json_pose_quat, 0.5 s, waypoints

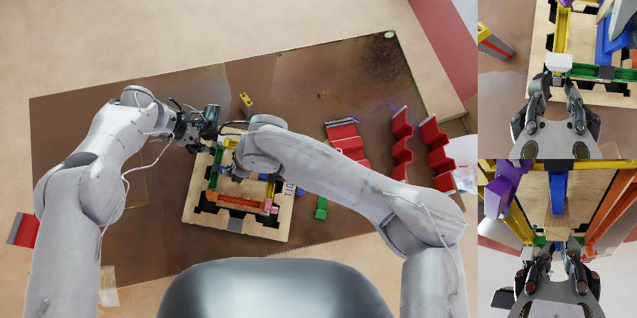R 422 38 115, 4 26 -97, -99 15 0, 10. L 503 101 71, -7 -71 -70, -100 5 5, 25. Camera 190 16 1005, 28 1 -96, 4 -100 0
{"right": {"position": [0.422, 0.038, 0.115], "rotation": [0.099, -0.648, 0.751, 0.085], "gripper": 0.010}, "left": {"position": [0.503, 0.101, 0.071], "rotation": [0.298, 0.642, -0.661, 0.249], "gripper": 0.025}}

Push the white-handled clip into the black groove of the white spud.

{"right": {"position": [0.422, 0.038, 0.109], "rotation": [0.098, -0.647, 0.751, 0.085], "gripper": 0.000}, "left": {"position": [0.506, 0.118, 0.085], "rotation": [0.294, 0.644, -0.662, 0.247], "gripper": 0.024}}
